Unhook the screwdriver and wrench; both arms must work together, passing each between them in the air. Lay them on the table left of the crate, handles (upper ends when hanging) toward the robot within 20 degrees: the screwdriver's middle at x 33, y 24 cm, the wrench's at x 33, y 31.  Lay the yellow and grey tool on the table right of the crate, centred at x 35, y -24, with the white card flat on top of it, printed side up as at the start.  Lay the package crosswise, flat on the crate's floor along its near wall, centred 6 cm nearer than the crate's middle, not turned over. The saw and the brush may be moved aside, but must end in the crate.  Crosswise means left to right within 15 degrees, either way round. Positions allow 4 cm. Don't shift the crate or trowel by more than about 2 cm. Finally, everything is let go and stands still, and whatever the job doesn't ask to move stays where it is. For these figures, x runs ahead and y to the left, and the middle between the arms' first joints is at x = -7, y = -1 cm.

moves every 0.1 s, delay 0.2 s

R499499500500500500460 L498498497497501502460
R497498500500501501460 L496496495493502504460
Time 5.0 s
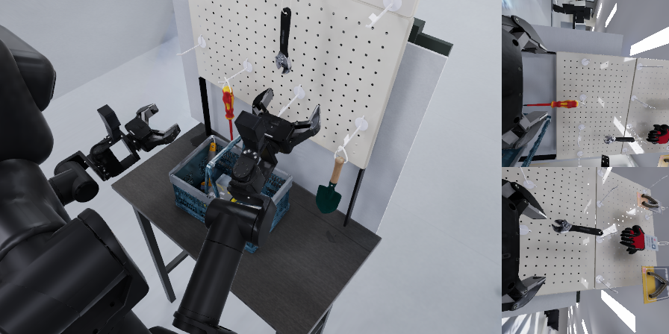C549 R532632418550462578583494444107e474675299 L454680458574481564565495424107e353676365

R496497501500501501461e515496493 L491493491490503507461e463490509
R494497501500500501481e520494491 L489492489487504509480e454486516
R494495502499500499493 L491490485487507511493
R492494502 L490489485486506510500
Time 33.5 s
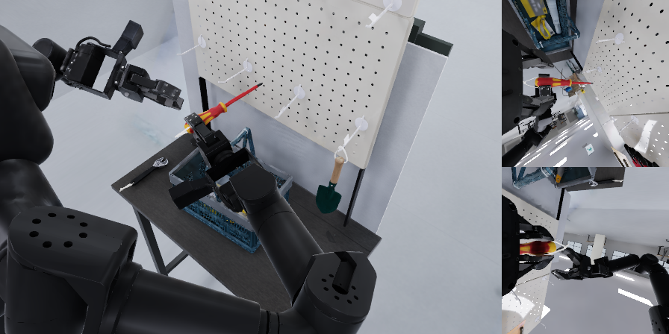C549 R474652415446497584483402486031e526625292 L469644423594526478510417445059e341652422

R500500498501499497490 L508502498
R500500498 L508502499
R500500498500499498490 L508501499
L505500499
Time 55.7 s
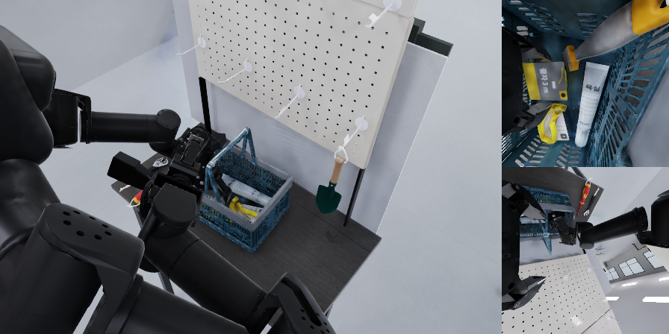C549 R471666404502535594544416531106e517643289 L478746429518598488591479465084e398656418

L501507499
L501505499
L501502499
hold
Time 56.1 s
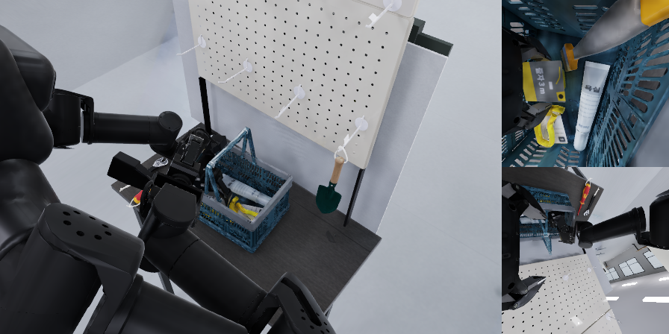C549 R471666404502535594544416531106e517643289 L478749429518598488591479465084e399656418

hold
hold
L500500500500499500460
L500501500500499500460
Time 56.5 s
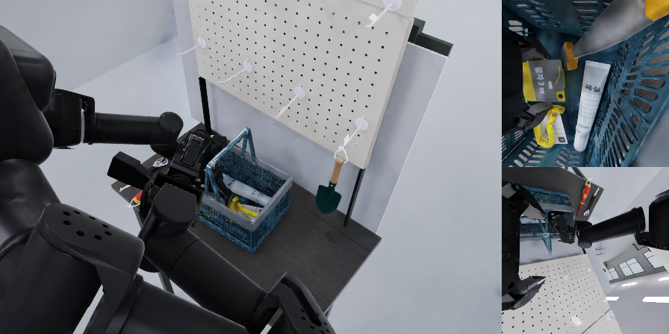C549 R471666404502535594544416531106e517643289 L478749429518598488591479465084e400656418

L500501500500500500460
L500500500500500500460
L499500500500500500460
hold
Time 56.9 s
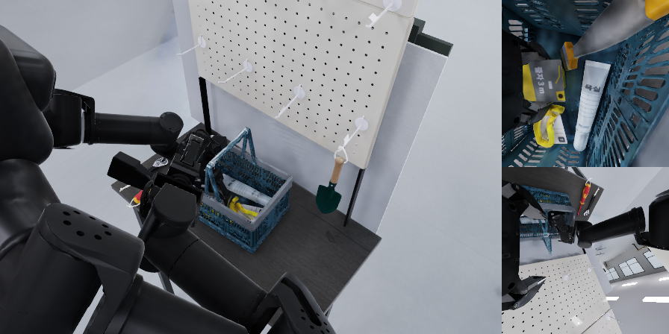C549 R471666404502535594544416531106e517643289 L479749429518598488591479465075e400656418

hold
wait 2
L501492503
L502483504
L503477505
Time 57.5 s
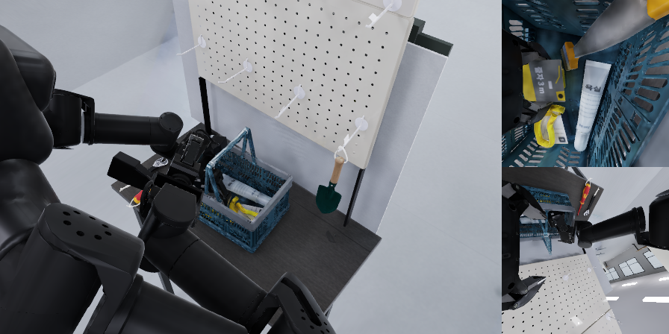C549 R471666404502535594544416531106e517643289 L478748429518598488591479465075e399656418

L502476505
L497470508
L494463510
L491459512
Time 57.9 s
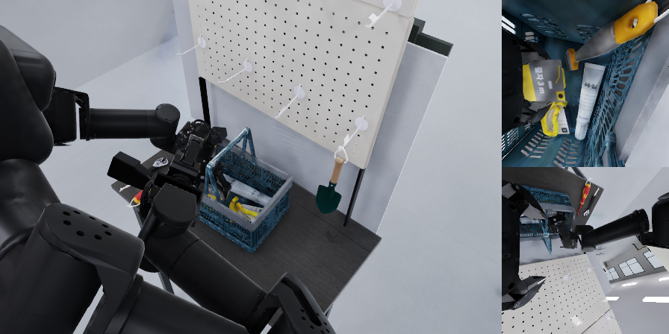C549 R471666404502535594544416531106e517643289 L478738431518598488591479465075e394655421

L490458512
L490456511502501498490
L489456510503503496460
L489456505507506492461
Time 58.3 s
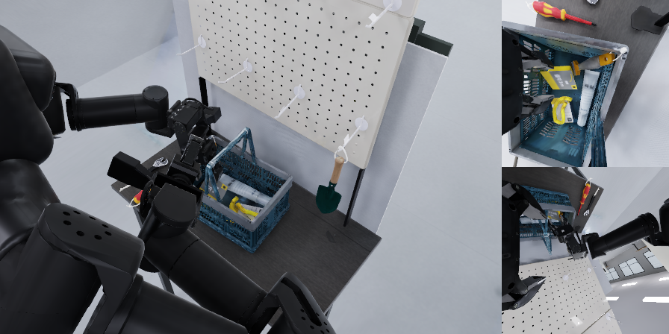C549 R471666404502535594544416531106e517643289 L474721436518598489591479465040e385654426

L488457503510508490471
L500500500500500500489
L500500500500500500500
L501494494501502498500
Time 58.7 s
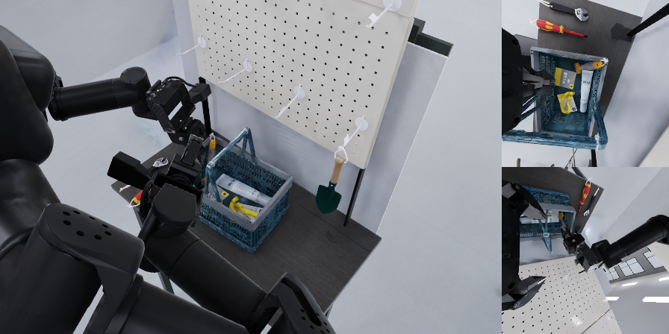C549 R471666404502535594544416531106e517643289 L471709438525597494587475459000e376653429

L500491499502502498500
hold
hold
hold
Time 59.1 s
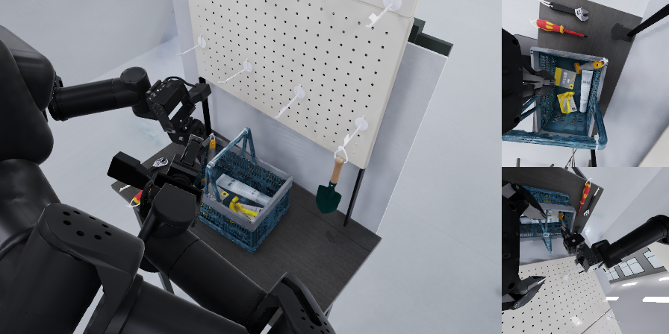C549 R471666404502535594544416531106e517643289 L471707437527596495586474457000e377653429

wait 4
L501510498501502502540
L502521496501504505540
L504530493501505507540
L505533494502506508540
L505534493501506508540e527495497
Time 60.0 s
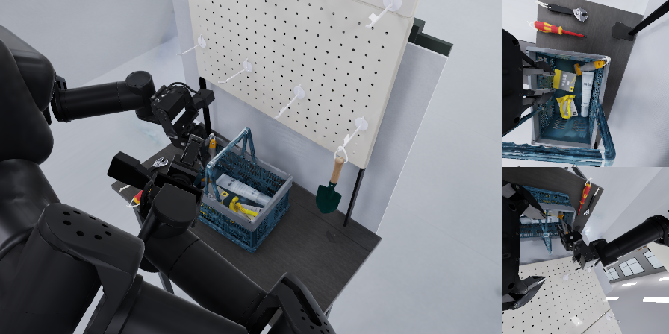C549 R471666404502535594544416531106e517643289 L471715436520598496586480452040e381653428

L506532494501505507536e527495497
L503519498502503504521
L503515497501502503509
L503518498500502503500
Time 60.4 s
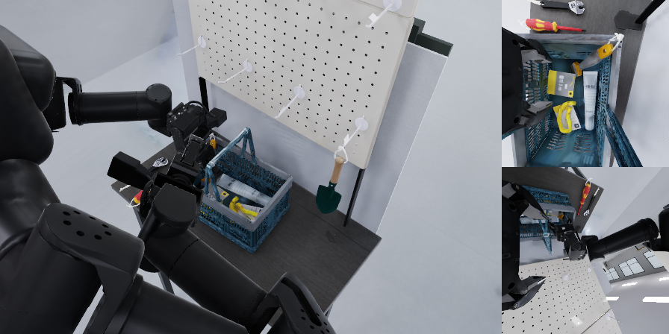C549 R471666404502535594544416531106e517643289 L473727434511599497584489446087e390652426

L504518497500502503500
L503513498501502502500
L502511498
L502509498500501501500
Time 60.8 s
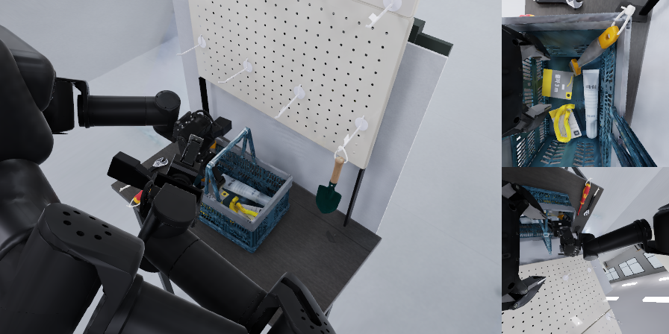C549 R471666404502535594544416531106e517643289 L473734434507600498582493444088e396651424

L501508498
L502507498500501501500
L501507499
L502507499500501502500
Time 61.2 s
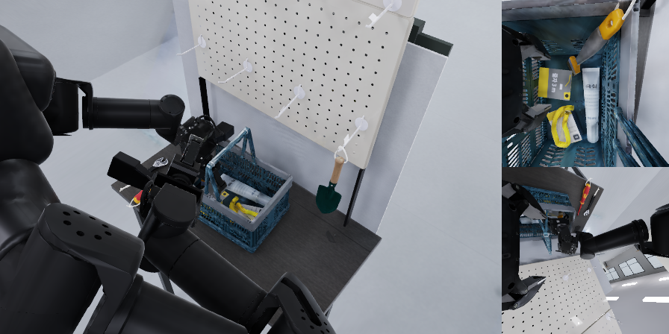C549 R471666404502535594544416531106e517643289 L474738433505600498582495443088e399651423

L502505499
L502502498
hold
hold
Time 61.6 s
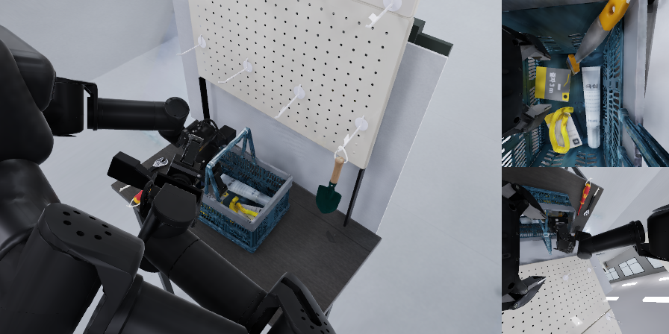C549 R471666404502535594544416531106e517643289 L474739433503600498581496442088e402650422

hold
L501507499
L502514499
L502514499
L502511499
L501506499
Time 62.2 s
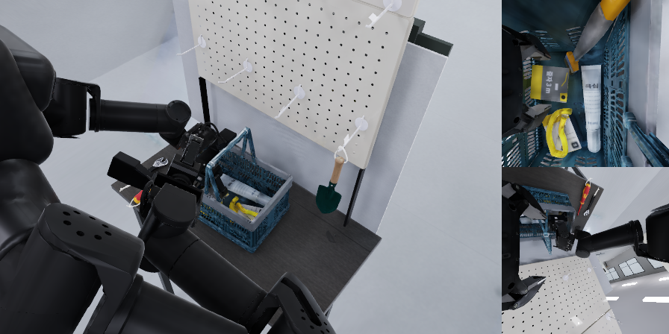C549 R471666404502535594544416531106e517643289 L474744433504600498581496442088e405650420

L501505499
L501506499
L501506499
L501506500
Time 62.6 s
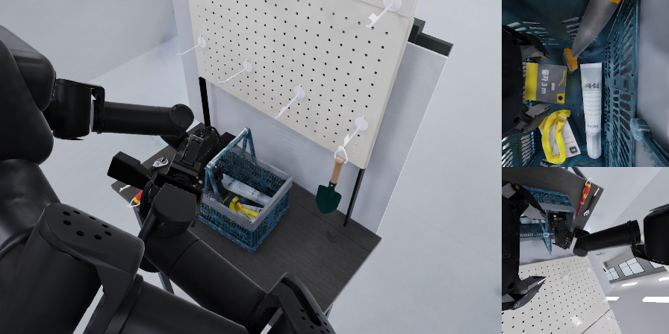C549 R471666404502535594544416531106e517643289 L474746433503600498581496442088e407650419

L501507500
L501507499
L501503499
hold
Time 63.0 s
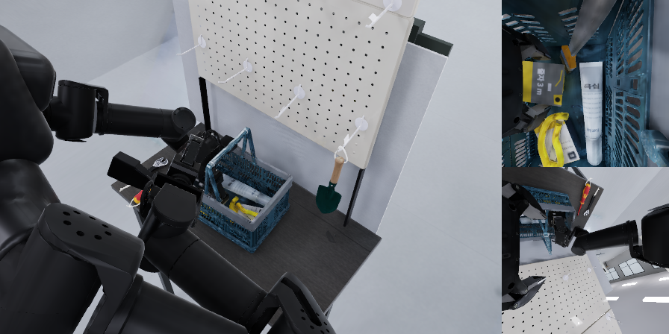C549 R471666404502535594544416531106e517643289 L475749432503600498581496442088e409649417

hold
hold
L501500500500501500460
L501500500500501500460
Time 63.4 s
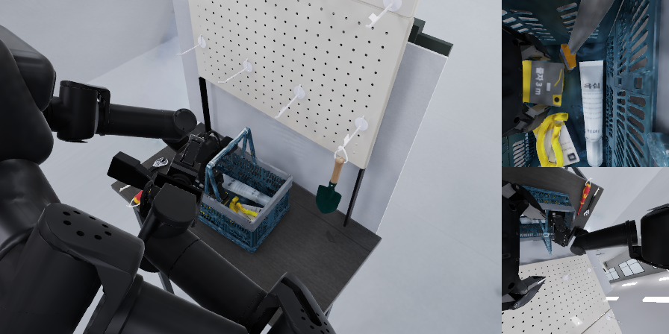C549 R471666404502535594544416531106e517643289 L475749432503600498581496442088e410649417

L500500500500500500460
L500500500500500500460
L500500500500500500460
L500500501500500500460
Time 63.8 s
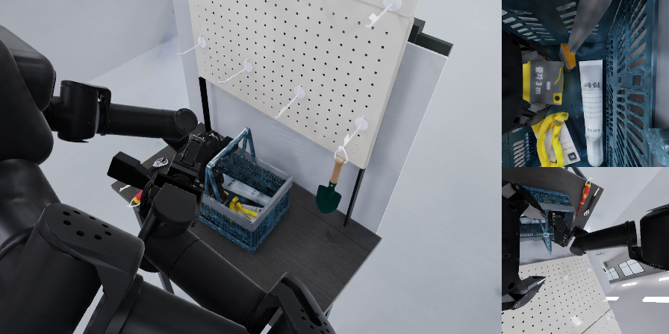C549 R471666404502535594544416531106e517643289 L475749432503600498581496441078e411649417

hold
hold
hold
hold
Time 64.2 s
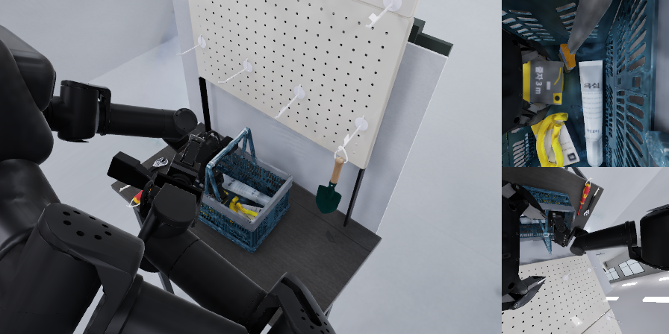C549 R471666404502535594544416531106e517643289 L475749433503600498581496442078e411649417

L500500499500500500514
L500500499500500500507
L500500500500500499505
hold
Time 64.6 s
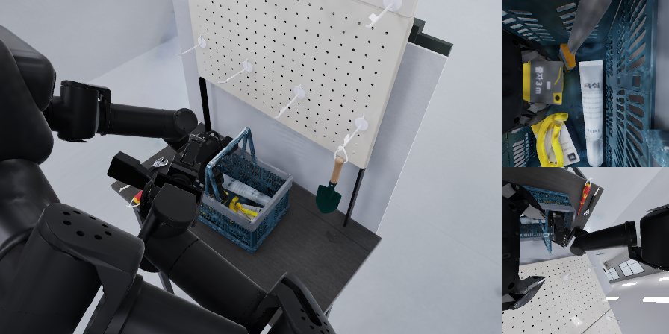C549 R471666404502535594544416531106e517643289 L475749432503600498581496441085e410649417

hold
hold
L500500501500501500500
L499500502501503499500
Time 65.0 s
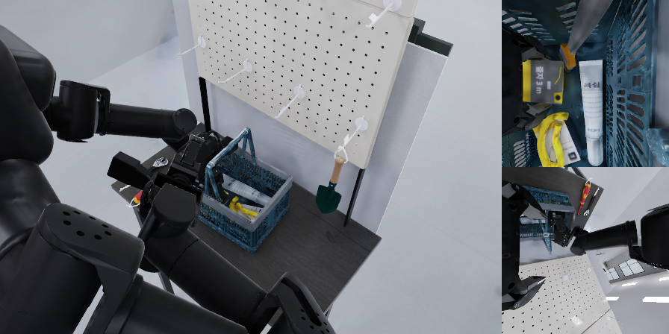C549 R471666404502535594544416531106e517643289 L475749433504600498581496441085e410649417

L499500502501505499500
L498500502501505499500
L498500503
hold
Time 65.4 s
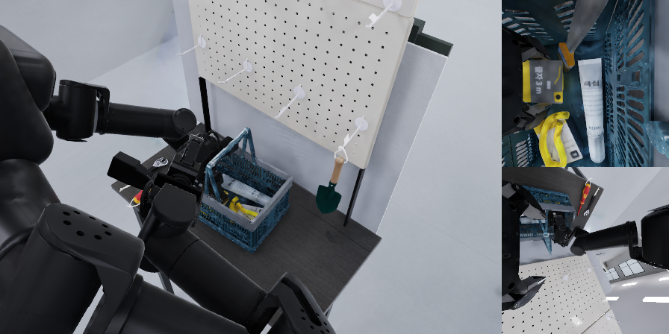C549 R471666404502535594544416531106e517643289 L475749433505600499578495438085e409649418

hold
hold
L500500500500500500460
L500500500500500500460
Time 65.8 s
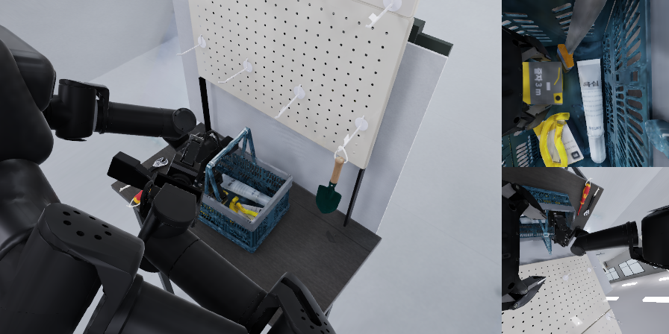C549 R471666404502535594544416531106e517643289 L475749433505600499577495437080e409649418

L500500500500500500460
L500500500500500500460
L500500500500500500460
hold
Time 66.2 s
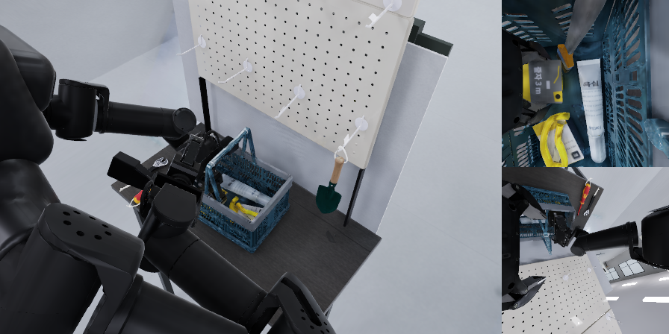C549 R471666404502535594544416531106e517643289 L475749433505600499577495437076e409649418

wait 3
L500495500
L500490501
L501487502
L501487501
L501492500
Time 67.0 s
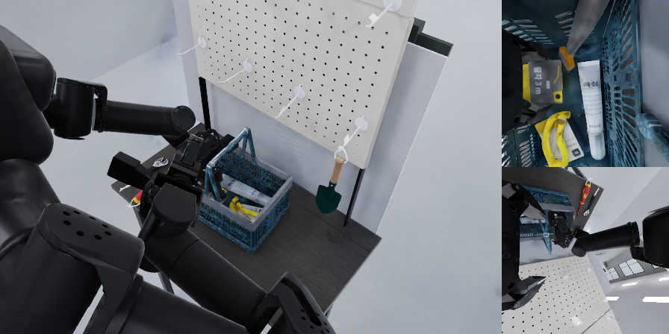C549 R471666404502535594544416531106e517643289 L474746434505600500577496437076e407649419

L501497500
hold
hold
L502489501499499499490
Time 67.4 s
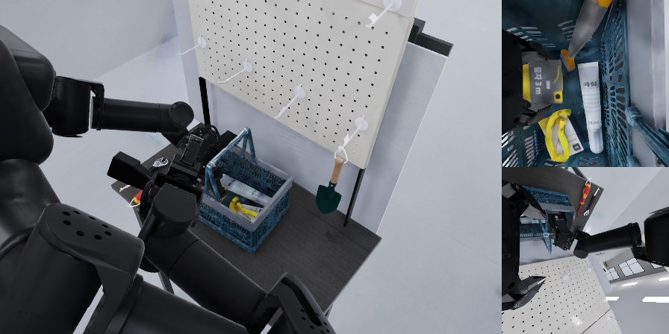C549 R471666404502535594544416531106e517643289 L475744434505600499577496437076e404649422

L503479503498499498490
L503474505498498497490
L503473506499498497490
L502472505498498497490
L501471505498498497490
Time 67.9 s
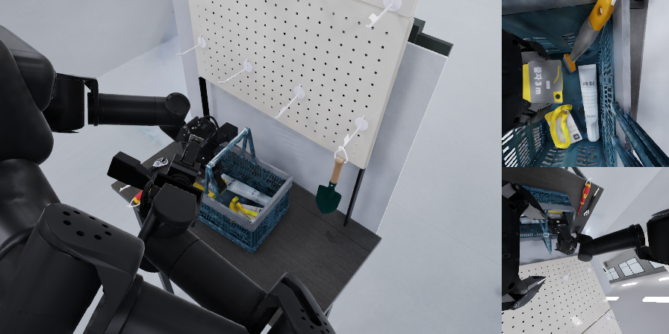C549 R471666404502535594544416531106e517643289 L475735435508600497578492438076e401648424

L498468507497499496490
L495465507497499495490
L492464509498499494490
L492464508498499494490
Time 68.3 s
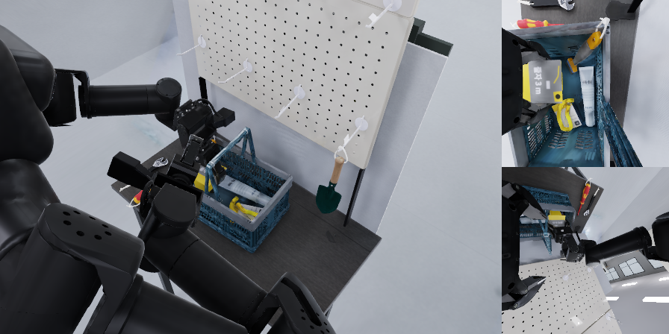C549 R471666404502535594544416531106e517643289 L475722437513599493579486440076e393647429

L490463506502501492490
L489461504505504491490
L487465500508506491490
L488467500510506490490
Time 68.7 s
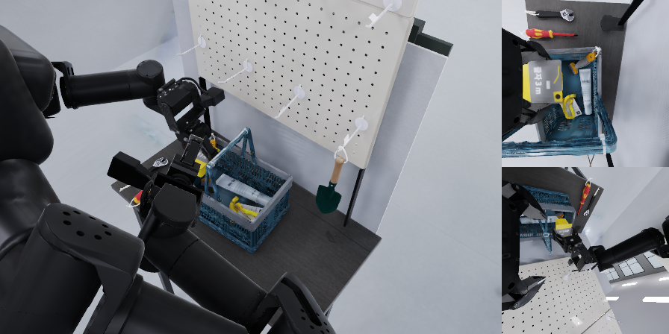C549 R471666404502535594544416531106e517643289 L471707439523597495575479438076e381646433

L488469498511506490490
L488469498511506490490
L490471496510506490490
L491473496510506490490
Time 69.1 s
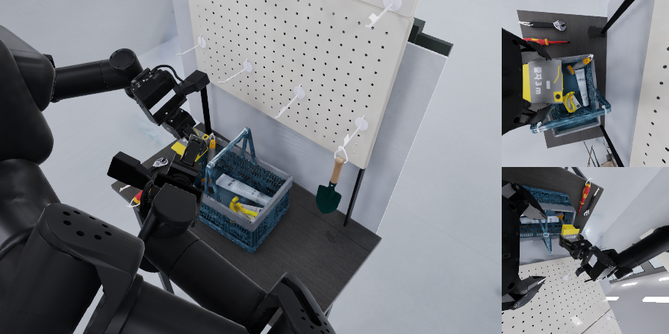C549 R471666404502535594544416531106e517643289 L466693438538592508565479427076e367644435

L496477495509506489490e475493502
L499480494508506488490
L503485492508506488490
L507489490507505488490
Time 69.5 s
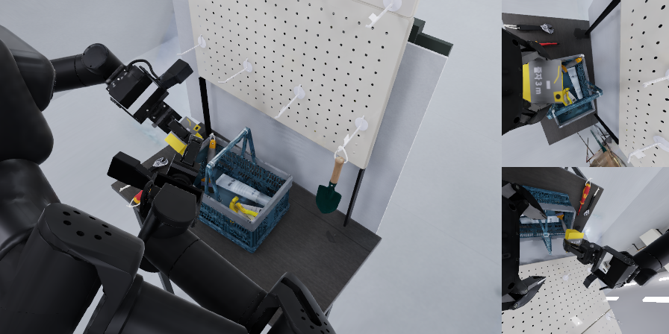C549 R471666404502535594544416531106e517643289 L466684435554583515554479419076e358643435

L509491488506505487490
L509491488506506487490
L509492488506506488490
L509493489506505488490
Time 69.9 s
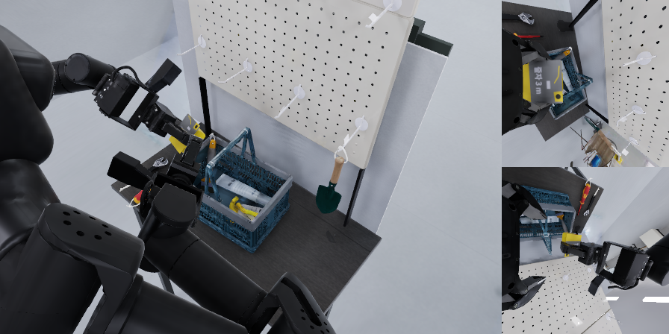C549 R471666404502535594544416531106e517643289 L470680431570570517543479412076e352644433

L505496493504503492490
L503497493502502494490
L505495494503503493490
L505496493503503494490
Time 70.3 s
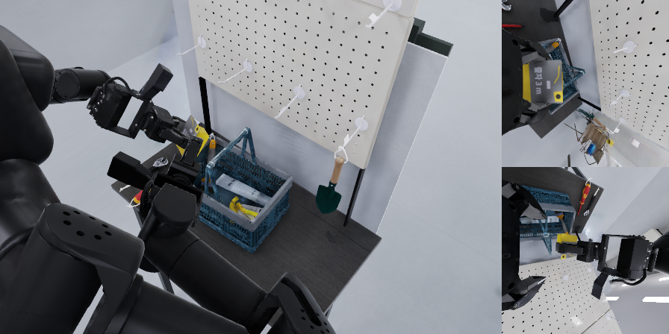C549 R471666404502535594544416531106e517643289 L472678429577561518537479409076e348645431

L504497494502502495490
L504496494502503494490
L504497494503503494490
L503498495502502495490
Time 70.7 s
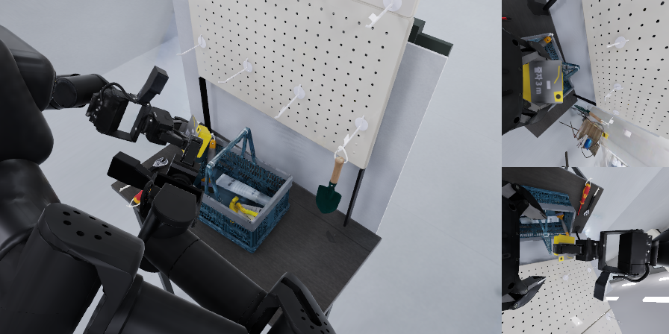C549 R471666404502535594544416531106e517643289 L475676427583553517531480407076e347646430

L502499495
L500499498
hold
hold
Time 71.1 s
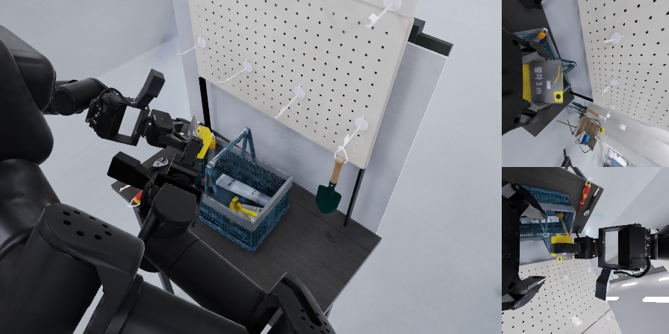C549 R471666404502535594544416531106e517644290 L475676425586549516529481406076e346647429

hold
R500505510
R501509520
R502512528
R503511528
R502509525
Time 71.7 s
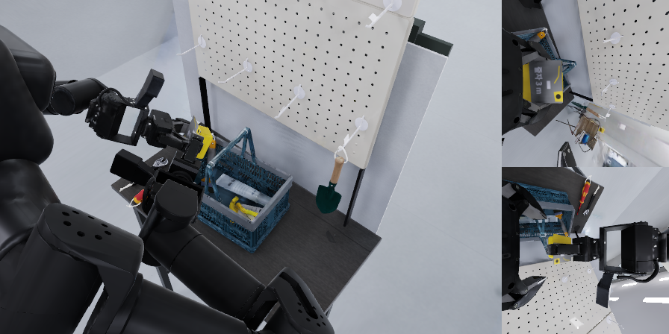C549 R471669410502535594544416531106e516645293 L475676425586549516529480406076e345647429

R502504514
R501503511
R501504512499500500500
R501504513
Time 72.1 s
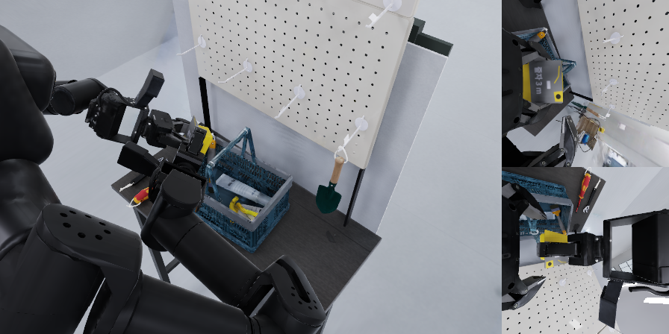C549 R472672417502535594544416531106e515647299 L475676425586549516529480406076e345647429

R501502510
R501502508
R500502507
R500501508
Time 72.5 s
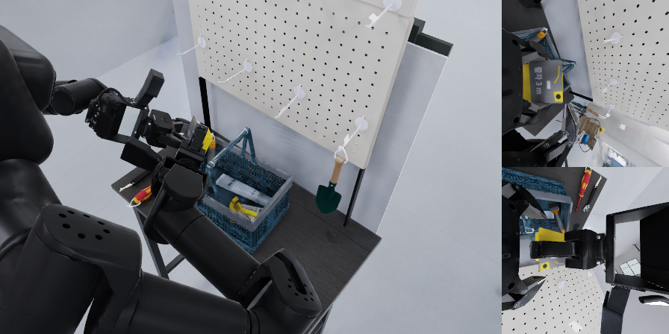C549 R472673421502536593544416532106e514648302 L475676425586549516529480406076e345647429

R500501508
R501502508
R501501506
R500500503
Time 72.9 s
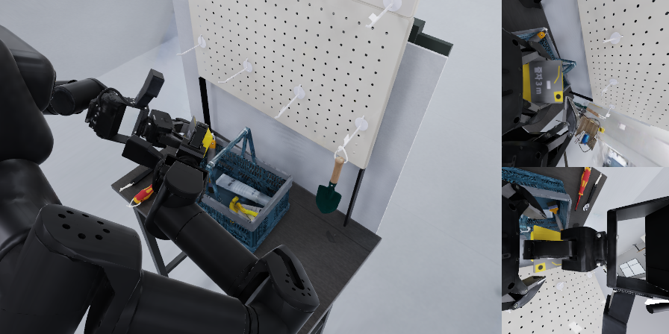C549 R472675424502536593544416532106e513649304 L475676425586549516529480406076e345647429

hold
hold
hold
R500499501500500500460
R501499500500500500460
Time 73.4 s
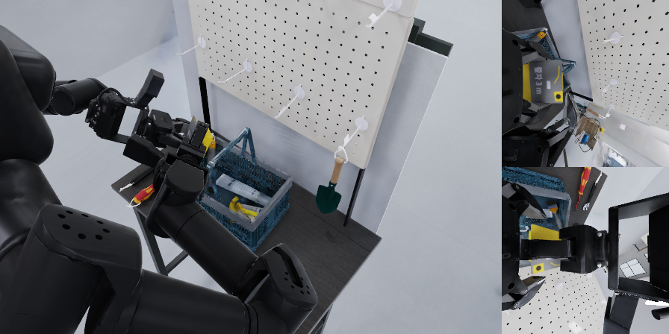C549 R472675424502536593544416532106e513649305 L475676425586549516529480406076e345647429

R501499500500500500460
R500501500500500500460
R500501500500500500460
R500501500500500500460
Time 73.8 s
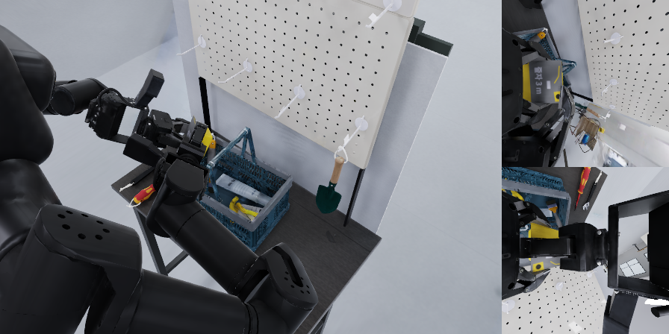C549 R472674424502536593544416531084e513649305 L475676425586549516529481406076e345647429

hold
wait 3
L500499500500500500514
L499499499500500500508
L494496498500500500507
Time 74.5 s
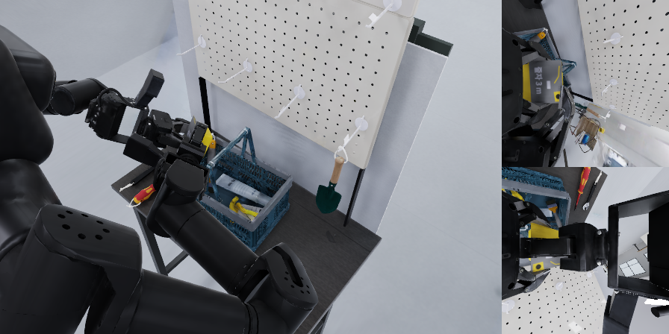C549 R472675424502536593544416532084e513649305 L475675425586549516529480406080e345646429

R500498500 L488495499
R500498500 L480491498
R500498500 L474488497
R506494490 L477491498
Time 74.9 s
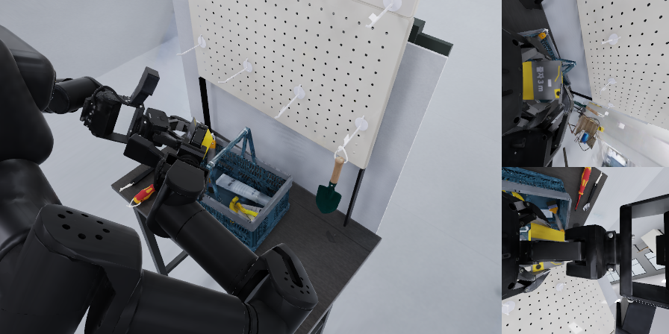C549 R472675424502536593544416532084e514648303 L470671423586548515528480406083e341643429

R513491479 L483496499
R518491473 L484499502500498503500
R518491471500501501490 L483500504499497504500
R514493478 L487500504499497503500
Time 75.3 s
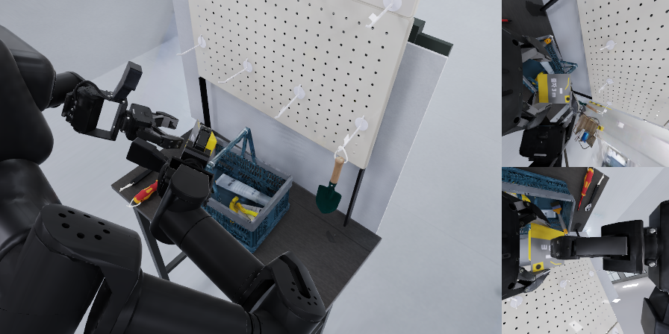C549 R477673417502536593544416532084e516646297 L464669423585549516529480406083e335637430

R513496478502504504490 L490504507498496505500
R516499473503506508490 L491508509496495506500
R515502476501505507490 L494506509498495505500
R514504479502507508490 L493508511498495506500
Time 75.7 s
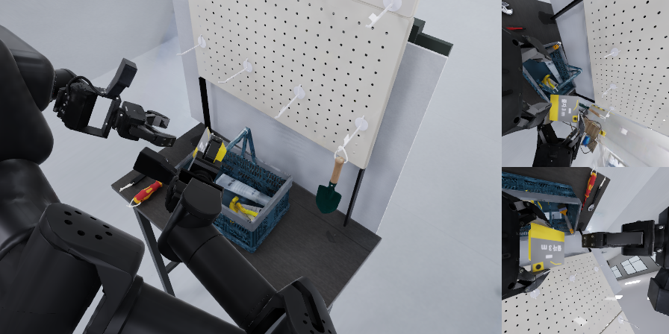C549 R484671406505534594552419527084e517642283 L460670425581556519536478409083e333634430

R514506477503510512490 L492510512496494507500
R516511474503512513490 L492510514496493507500
R516509474504512513490 L492510513496493507500
R515510474503511513490 L492510513496493507500
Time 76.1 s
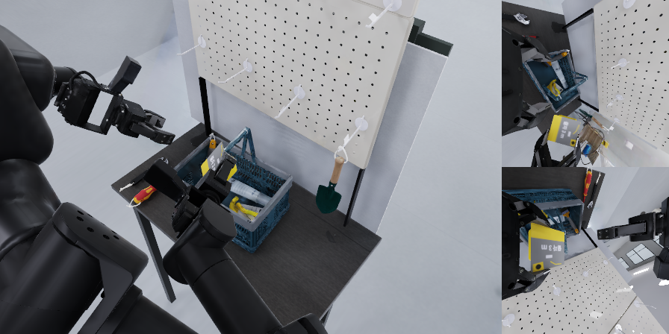C549 R490674396514531594568428514084e515638271 L456674430573564522546477414083e334634431

R517510474503511513490 L492510513496493508500
R517511474503511513490 L493511513496493508500
R517512474503512513490 L494511512496493507500
R518517477503511513490 L496513510495494507500
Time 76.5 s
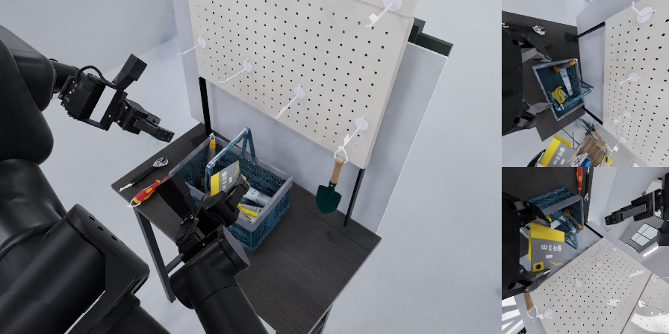C549 R496677386523530593582442498084e513634261 L453677435564573525557477421083e336635432

R519522480503511513490 L498515508495494508500
R520529484502511512490 L502517507496494507500
R519532489502510512490 L504518504496494507500
R514524493501507508490 L503514501497496505500
